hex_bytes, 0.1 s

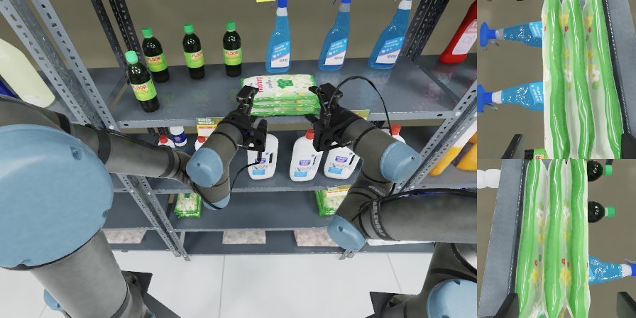R 188 404 586, -43 9 90, -4 -100 8, 88. L 30 404 593, 42 10 90, -4 100 -9, 88. Camera 1227, -4 74 67, 100 5 0

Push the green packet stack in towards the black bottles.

7F28058258008008000007E97FE826800800800002
